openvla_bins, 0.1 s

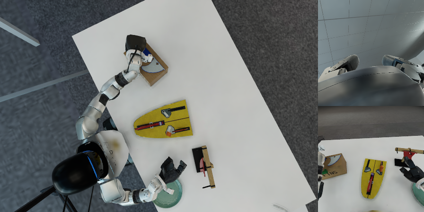R 81 254 835, 28 -66 -69, 86 -15 49, 39, tips -25 58 123, -25 111 123, -53 48 55. L -101 -274 918, 0 1 100, 34 -94 1, 2, tips 21 77 118, 25 96 115, 58 47 55. Camera 1049, 0 -4 -100

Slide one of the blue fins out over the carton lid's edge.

128 128 129 129 126 128 96 128 128 128 128 128 128 128 128 128 129 128 128 128 128 128 15 128 128 128 128 128 128 128 128 128
